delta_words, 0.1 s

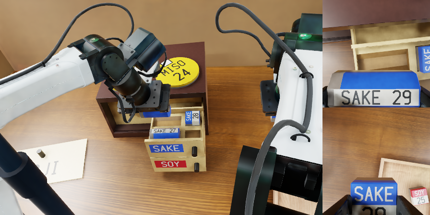R 188 480 429, 6 90 43, 99 -1 -11, 37. L -104 495 490, 17 92 36, 97 -10 -20, 76. Camera 700, -12 71 70, 99 16 0

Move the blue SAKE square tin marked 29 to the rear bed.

R right 21 down 4 away 2 tipaway 2 ccw 5 tipleft 1 close 37 L right 16 down 5 away 1 ccw 6 tipleft 1 close 41
